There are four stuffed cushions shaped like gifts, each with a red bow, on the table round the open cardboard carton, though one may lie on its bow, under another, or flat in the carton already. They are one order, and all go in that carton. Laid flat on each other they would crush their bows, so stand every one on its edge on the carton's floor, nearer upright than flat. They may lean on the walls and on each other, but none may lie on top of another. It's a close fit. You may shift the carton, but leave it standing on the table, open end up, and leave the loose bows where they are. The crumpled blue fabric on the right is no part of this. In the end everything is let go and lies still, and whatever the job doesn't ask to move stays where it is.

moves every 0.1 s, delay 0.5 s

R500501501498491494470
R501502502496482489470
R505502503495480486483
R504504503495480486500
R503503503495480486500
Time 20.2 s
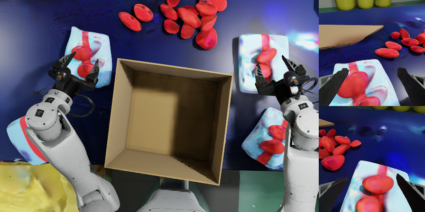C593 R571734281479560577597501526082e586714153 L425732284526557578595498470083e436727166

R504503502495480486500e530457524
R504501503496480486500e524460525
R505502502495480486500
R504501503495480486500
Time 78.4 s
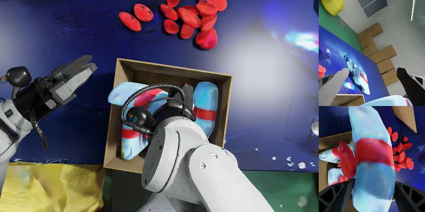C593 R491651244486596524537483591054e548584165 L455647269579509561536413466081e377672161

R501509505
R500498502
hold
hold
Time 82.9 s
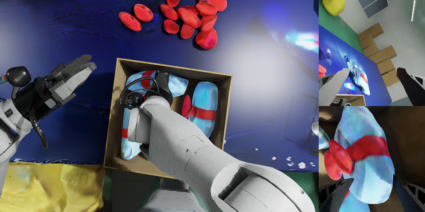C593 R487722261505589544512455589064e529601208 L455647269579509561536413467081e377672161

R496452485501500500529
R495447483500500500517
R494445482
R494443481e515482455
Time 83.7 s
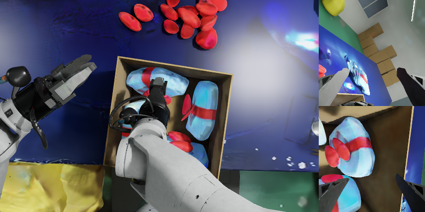C593 R487696254508583555510444582081e537591193 L455647269579509561536413467081e377672161

hold
hold
hold
hold
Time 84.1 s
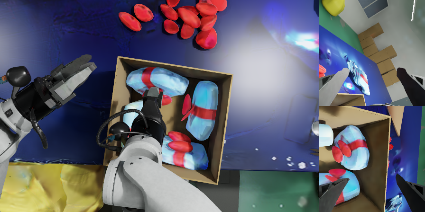C593 R485679248507583555510445583081e543586180 L455647269579509561536413467081e377672161

hold
hold
hold
hold
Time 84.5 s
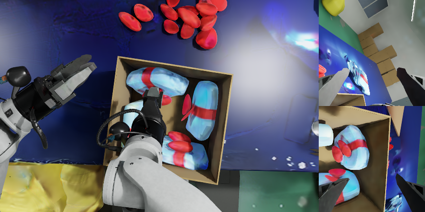C593 R485679248507583555510445583081e543586180 L455647269579509561536413467081e377672161

hold
hold
hold
hold
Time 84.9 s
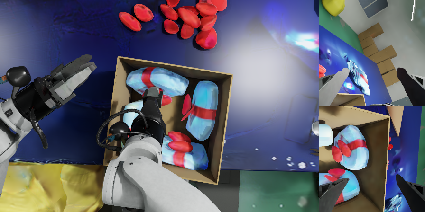C593 R485679248507583555510444582081e543586180 L455647269579509561536413467081e377672161

done
